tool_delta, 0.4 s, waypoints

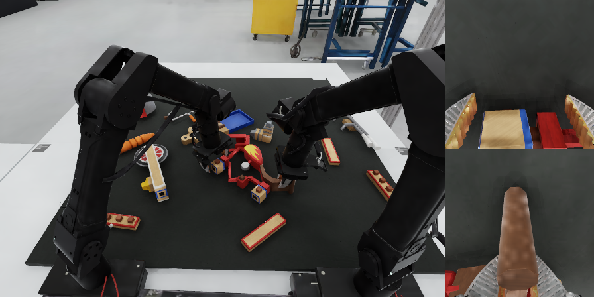R 159 512 447, -15 99 5, -1 5 -100, 14. L -28 538 557, 11 99 9, 70 -14 70, 68. Camera 566, -1 66 76, 100 1 0

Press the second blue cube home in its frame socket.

R500499500501499501486 L500500500500501500487
